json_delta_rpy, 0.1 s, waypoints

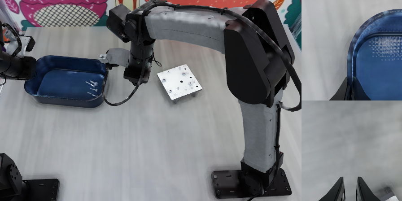R 301 -7 83, 8 11 -99, 97 -24 5, 16. L 366 330 51, 45 -11 -89, -14 -99 6, 4. Camera -118 -12 636, 53 -5 -85, -5 -100 3

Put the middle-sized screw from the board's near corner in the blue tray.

{"right": {"position": {"x": -9.1, "y": -72.4, "z": 21.8}, "rotation": {"roll": 0.5, "pitch": -0.5, "yaw": 1.5}, "grip": 0.15}, "left": {"position": {"x": 0.0, "y": 4.8, "z": -0.1}, "rotation": {"roll": 0.6, "pitch": -0.2, "yaw": 0.7}, "grip": 0.00}}
